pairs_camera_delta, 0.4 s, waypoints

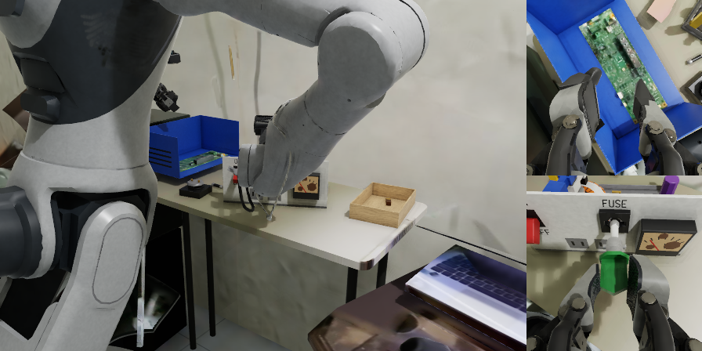R 34 1 1048, 10 6 99, 99 3 -10, 25. L -263 -202 1342, 62 59 51, 41 30 -86, 27. Camera 445, 0 -95 -32

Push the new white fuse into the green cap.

R: position x=-3 y=+13 z=+6 rotation rx=+1.8 ry=+2.6 rz=+0.5 grip=-25 | L: position x=-9 y=-4 z=+5 rotation rx=-1.5 ry=-2.7 rz=-0.4 grip=+1
